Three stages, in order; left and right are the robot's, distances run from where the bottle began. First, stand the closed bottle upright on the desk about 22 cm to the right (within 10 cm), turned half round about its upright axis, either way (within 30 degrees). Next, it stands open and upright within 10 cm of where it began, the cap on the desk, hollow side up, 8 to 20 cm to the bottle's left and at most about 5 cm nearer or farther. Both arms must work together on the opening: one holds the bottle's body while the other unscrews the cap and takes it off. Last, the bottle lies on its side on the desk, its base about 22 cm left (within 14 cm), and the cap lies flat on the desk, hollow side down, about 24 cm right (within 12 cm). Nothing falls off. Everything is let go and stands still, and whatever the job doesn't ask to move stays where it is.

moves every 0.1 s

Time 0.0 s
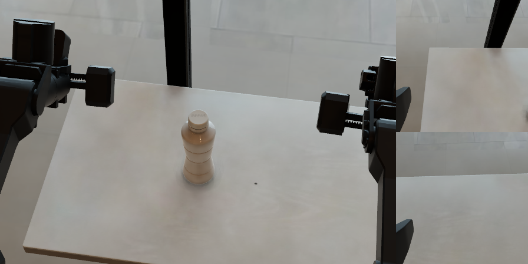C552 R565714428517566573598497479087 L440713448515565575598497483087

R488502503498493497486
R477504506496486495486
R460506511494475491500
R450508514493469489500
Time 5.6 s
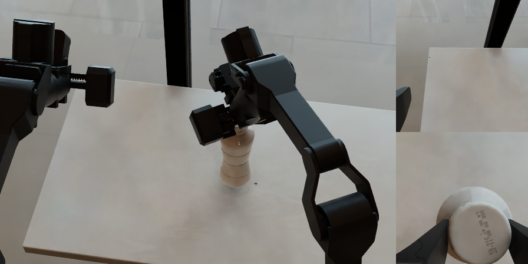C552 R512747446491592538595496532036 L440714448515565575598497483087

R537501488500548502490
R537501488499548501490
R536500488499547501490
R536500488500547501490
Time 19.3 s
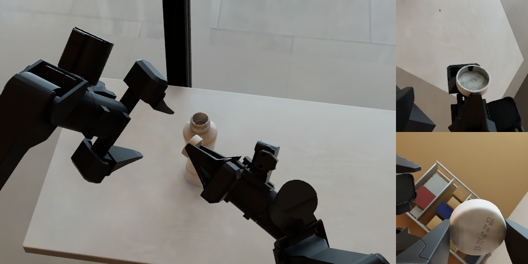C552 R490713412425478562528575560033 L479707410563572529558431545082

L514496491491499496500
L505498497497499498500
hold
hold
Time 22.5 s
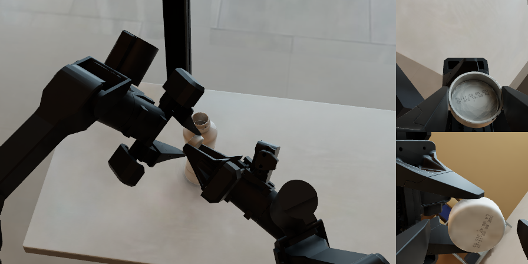C552 R490713412425478562528575560064 L492717411565575514560438550033

R512503490498501499500 L485493503512504505490
R517504485495503498500 L478499512523509510490
R520504483493504497500 L475508520531512514490
R518504484493504496500 L470521532535512519490
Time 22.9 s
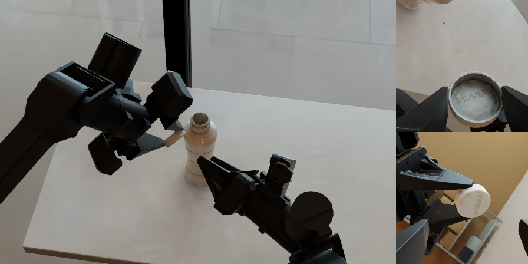C552 R497715406427485567533578553065 L483718418557576532574436520033

R516504487494503497500 L467528540535510521490
R508502493497502499500 L464536548532508524490
R503502498 L464539551529507525490
L466546550524506524490
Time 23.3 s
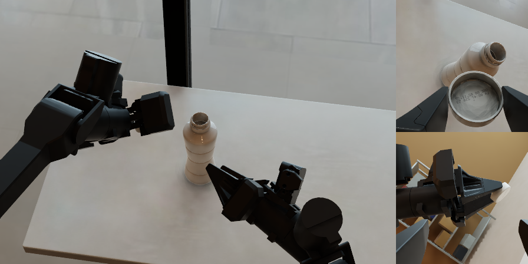C552 R499715403428489569536579550065 L469732438540571558591461486033

L469549548521506523490
L477557542517505520490
L483560537515505517490
L491566527512505512490
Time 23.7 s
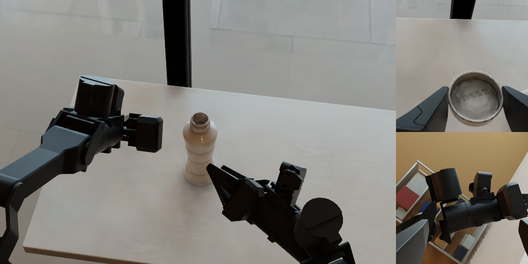C552 R499715403428489569536579550065 L460755455528564572595490472033

L496569520510505508490
L501569512508504505490
L502568509506502503490
L501554504503501502490
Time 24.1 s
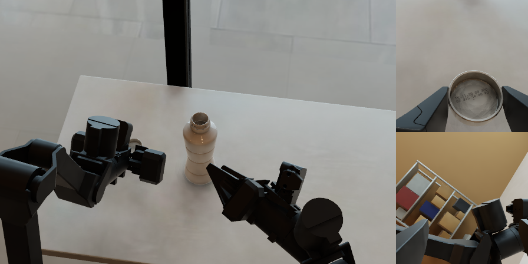C552 R499715403428489569536579550065 L461782461528558577594498467033

L500538501
L500523500
L500516500
L500508500
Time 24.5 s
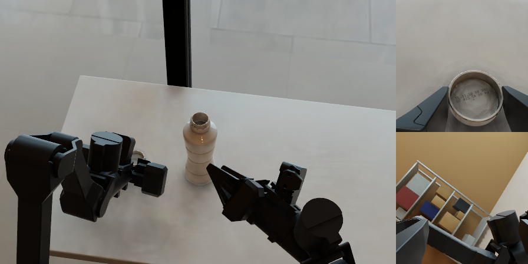C552 R499716403428489569536579550065 L461790461528557577594499467033

L499502500
L499503498
L500503498
L500502498
L499503498
L499502499
L500502499
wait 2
L499500499499500500532
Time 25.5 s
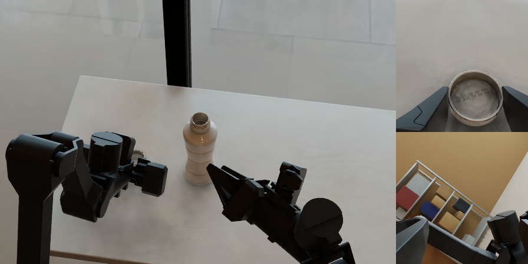C552 R499716403428489569536579550065 L461790461528556578594499466033

L499499500500500500532
L500491499499500500523
L498482499
L497474494495500501500
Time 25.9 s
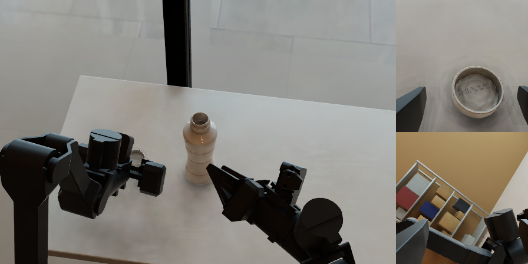C552 R499716403428489569536579550065 L460789460527560576594499467065

L498469491493500502500
L497472490492500502500
L498478489493500502500
L499485495497500501500
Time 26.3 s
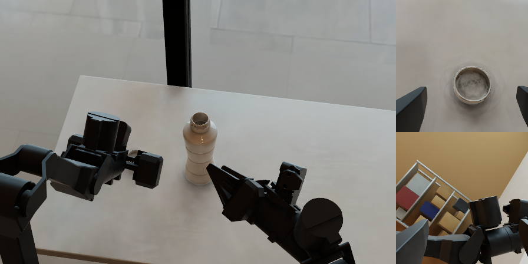C552 R499716403428489569536579550065 L458779455525569568594499467064

L500492499
L501495502
L501495502
L502496502
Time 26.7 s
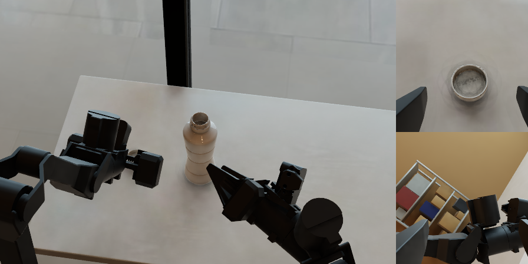C552 R499716403428489569536579550065 L458778455524570568594499467064

L502496502
L501497501
L500498501
hold
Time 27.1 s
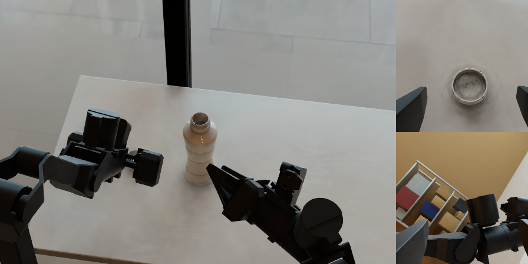C552 R499716403428489569536579550065 L459778455525569568594499467064

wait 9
L502507504503500499500
L505513509507501498500
L506524513509501497500
L507530515509501497500
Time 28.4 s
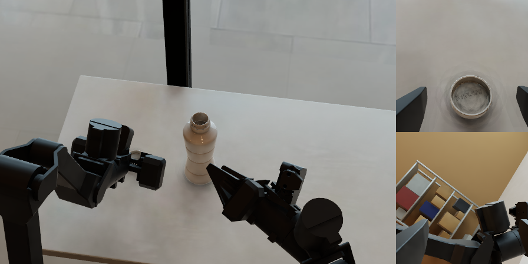C552 R499716403428489569536579550065 L460784459527562574594499466064

L505526511506500498500
L503519507503500499500
L501510504
L500504501
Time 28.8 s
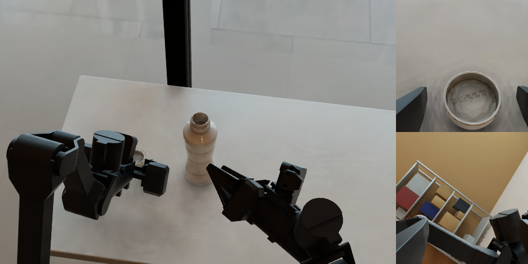C552 R499716403428489569536579550065 L462791462528558576594499466064

hold
hold
hold
L500500500500500500460
L501500500500500500460
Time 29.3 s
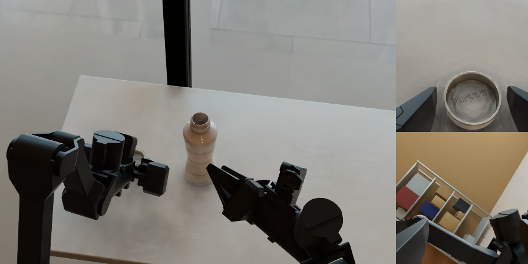C552 R499716403428489569536579550065 L462791462528558576594499466042

L500500500500500500472
L500499501500500500489
L500500500500500500490
L500500500500500500490
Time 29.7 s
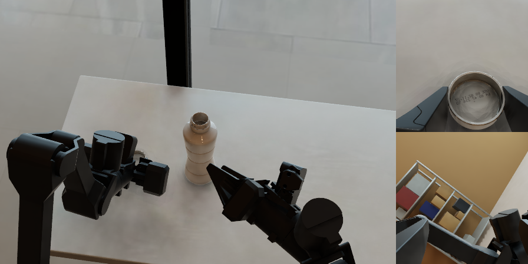C552 R499716403428489569536579550065 L462791462528558576594499466033

L500490500
L501480500
L500474500
L500475500
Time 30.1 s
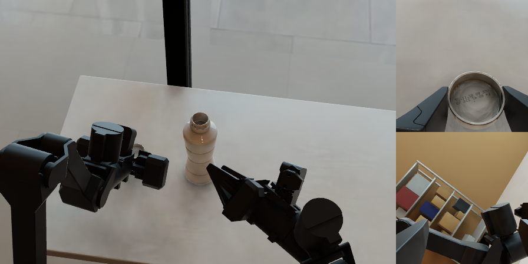C552 R499716403428489569536579550065 L462784462528558576594499466033

L500485500
L500494500
hold
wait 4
L499489499
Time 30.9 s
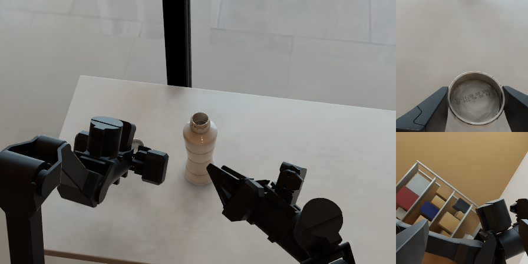C552 R499716403428489569536579550065 L462780462528558576594499466033

L499477499499499499490
L499459493496498497490
L499445489494497495490
L502437481491496492490
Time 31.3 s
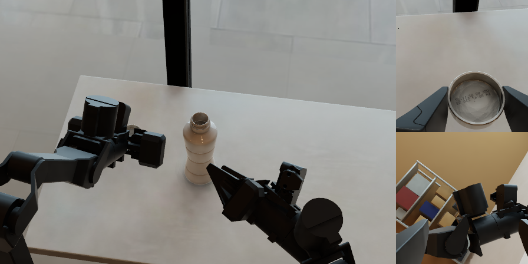C552 R499716403428489569536579550065 L461763458528561574595493469033

L504437476489496491490
L510439469487496487490
L514442465486495485490
L521448458483495482490
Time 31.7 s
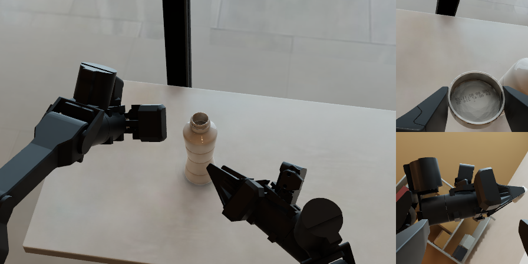C552 R499716403428489569536579550065 L466739445535569564594471479033

L524452454480495480490
L529458450476494478490
L531460450473493477490
L531466454470492478490
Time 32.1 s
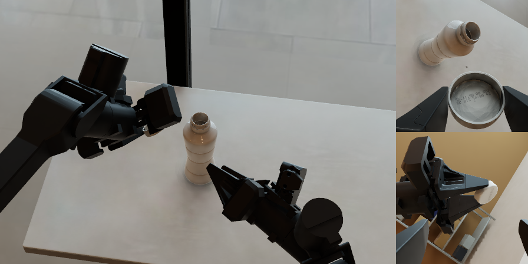C552 R499716403428489569536579550065 L477723425551574543582442503033

L529471458467490480490
L527481467467489483490
L526487474468488485490
L522498486476491490490
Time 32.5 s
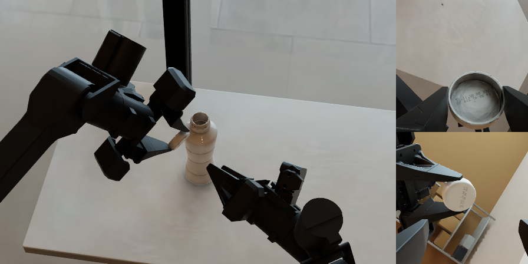C552 R499716403428489569536579550065 L488715412563575520564436542033

L519506494484494494490
L511507498492498497490
L504503500
L500500500
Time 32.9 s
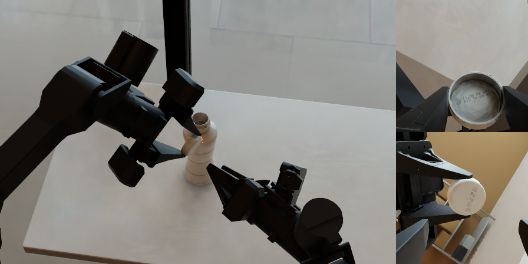C552 R499716403428489569536579550065 L492716411565574514560438551033

hold
hold
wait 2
R495498505502498501500
R490496510505497502500
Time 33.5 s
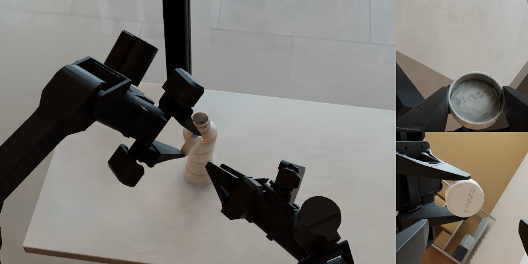C552 R498715405428487568535578551065 L492716411565574514560438551033

R484493515507496503500
R482493518507496504500
R483493515506497503500
R485494512504498501500
